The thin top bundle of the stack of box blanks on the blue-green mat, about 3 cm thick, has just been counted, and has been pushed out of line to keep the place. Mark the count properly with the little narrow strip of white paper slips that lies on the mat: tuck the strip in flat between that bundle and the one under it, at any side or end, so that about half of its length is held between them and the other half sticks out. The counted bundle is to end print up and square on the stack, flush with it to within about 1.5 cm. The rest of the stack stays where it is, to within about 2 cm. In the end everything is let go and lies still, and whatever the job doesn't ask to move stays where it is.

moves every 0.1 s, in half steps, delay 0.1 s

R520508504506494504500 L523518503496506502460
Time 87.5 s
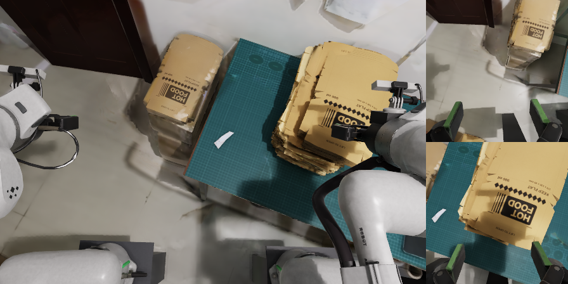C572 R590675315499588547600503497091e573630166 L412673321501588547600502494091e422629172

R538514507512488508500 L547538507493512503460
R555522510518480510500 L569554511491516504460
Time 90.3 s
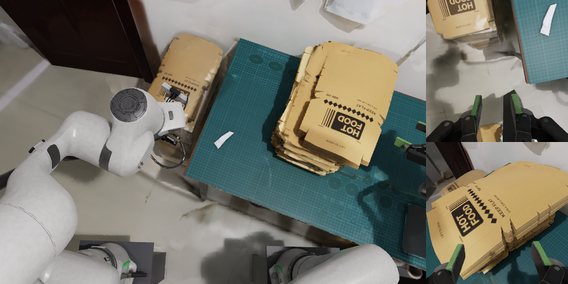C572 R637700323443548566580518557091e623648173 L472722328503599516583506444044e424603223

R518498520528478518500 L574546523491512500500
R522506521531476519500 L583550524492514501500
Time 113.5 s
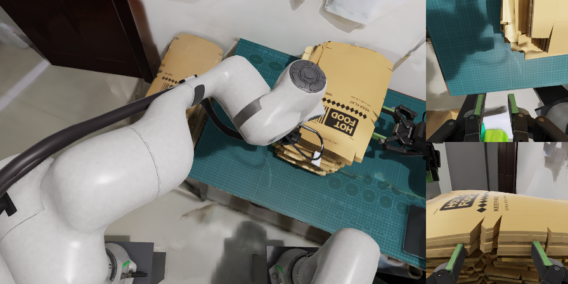C572 R627720340410502543543498590091e652672205 L541705320498600502589503455036e446609254

R470486511498502505500 L449490499496500495500
R474486510 L459492497496498495500
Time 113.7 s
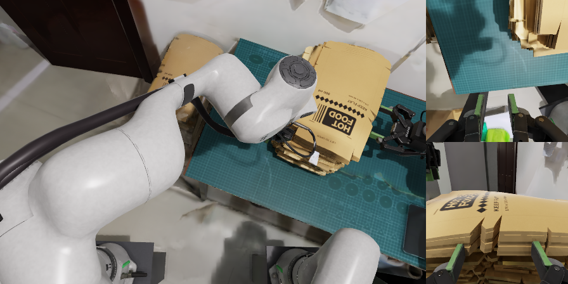C572 R626720340410502544543499590091e652672205 L536704321498600502589503454036e443608252

R474486510 L465494496496498495500
R475486509 L471496494496498495500
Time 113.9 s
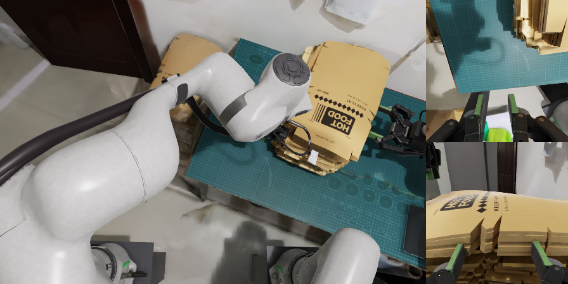C572 R625720340410502544544499590091e652672205 L535703321497600502589503454036e443608251

R475486509 L473496495496498495500
R474486510 L481496491496498495500
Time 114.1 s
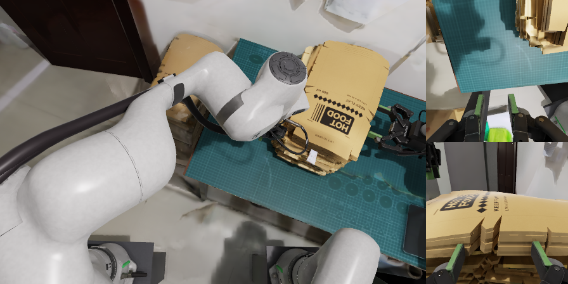C572 R625720340410502544544499590091e652672205 L533703322497600502589503454036e442607250

R470486511500504504500 L485496491496498495500
R468486512 L489498490496498495500
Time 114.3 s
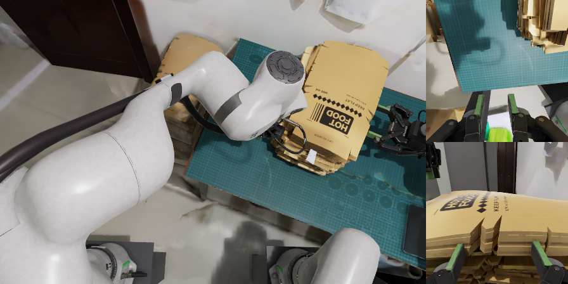C572 R624720341410502544544499590091e652672205 L533703322497600502589503455036e442607250

R471486509 L491498489495498494500
R475486509 L491500489495498494500
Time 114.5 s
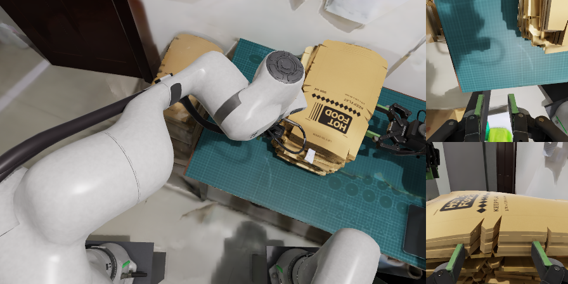C572 R623720341410502544544499590091e652672205 L533703322497600502589503455036e441607250

R479488507 L491498489496500495500
R481486506 L490498492
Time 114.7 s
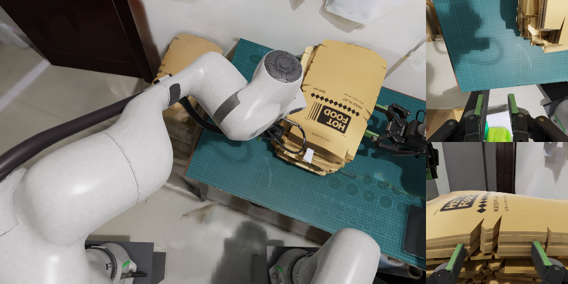C572 R623720341411502545545499589091e652672205 L532703321499600500589501455036e441607250

R483486506 L493498494
R483486506 L498498496
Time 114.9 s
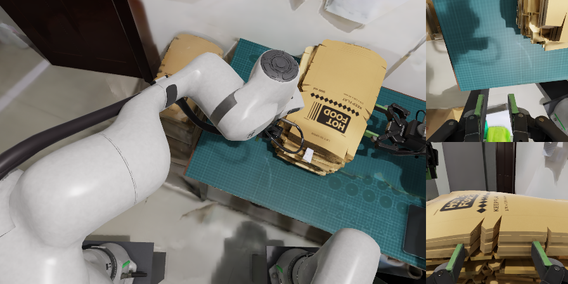C572 R623720341411502545545499589091e652672205 L531703321499600500589501455036e440607249

R484486507
R485488507
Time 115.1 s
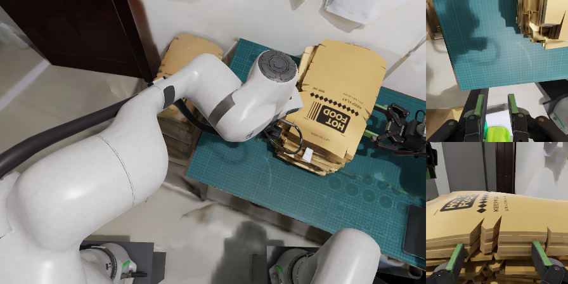C572 R622720341411501545545499589091e652672205 L531703321499600500589501455036e440607248

R491488504 L503502501
R496490502 L503502501
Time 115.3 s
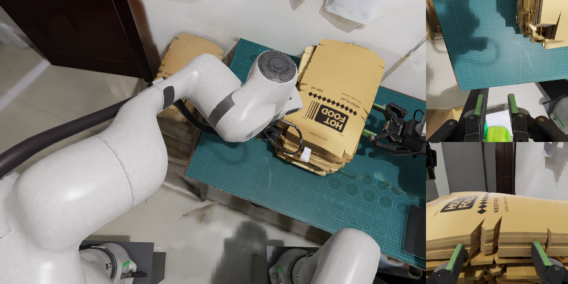C572 R620719342411501545545500589091e652672205 L531703321499600500589500455036e440606248

R503492501 L503502501
R504494500 L503502501
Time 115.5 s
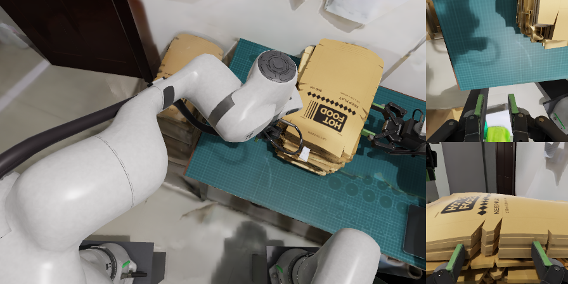C572 R620719342411501545545499589091e652671204 L531703321499600500589500455036e440606248

R505496502 L503502501
R505498502 L503502501
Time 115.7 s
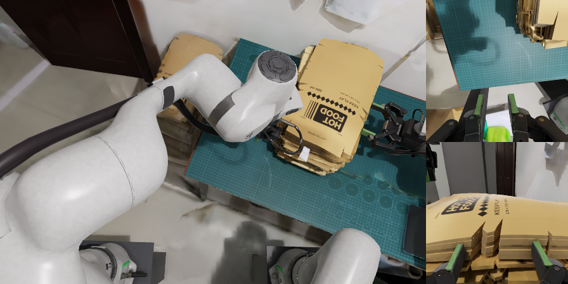C572 R620718342411500545545500589091e652671204 L531703321499600500589500455036e440606248

R507498501 L503502501
R507500501 L503502501
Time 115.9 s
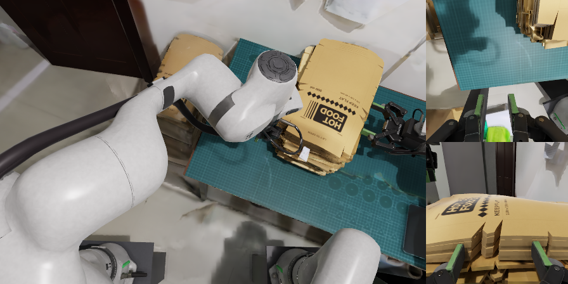C572 R620718342411500545545500589091e652671204 L531703321499600500589500455036e440606248

R507500501 L503502501
R507500501 L503502501
R507500501 L503502501
R507500501 L503502501
R506502499 L503502501
R506502499 L503502501
R504502500 L503502501
R503502501 L503502501
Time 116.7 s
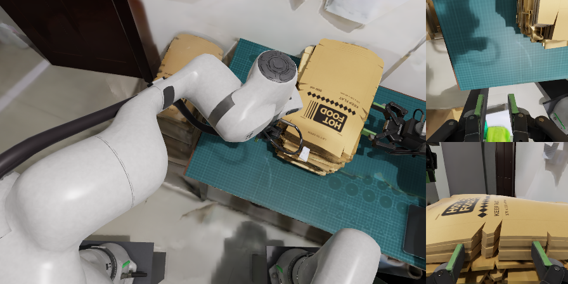C572 R620718342411500545545500589091e651671204 L531703321499600500589500455036e440607248

R503502501 L503502501
L503502501
R523500492
R543498483
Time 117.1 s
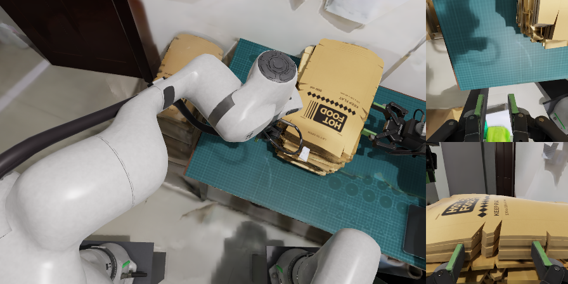C572 R621718342411500545545500589091e651671204 L531703320499600500589501455036e440607248

R556488473
R558484469 L503498501
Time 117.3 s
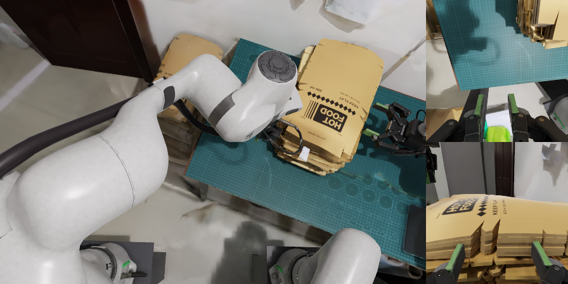C572 R624717340411500546546500589091e651671203 L531703321499600500589500455036e440607248

R550484471
R530488480
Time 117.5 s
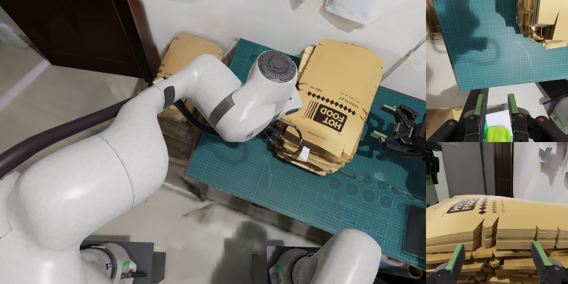C572 R630716338411499546546500589091e651671202 L531703321499600500589500455036e440607248

R522488486
R517488488
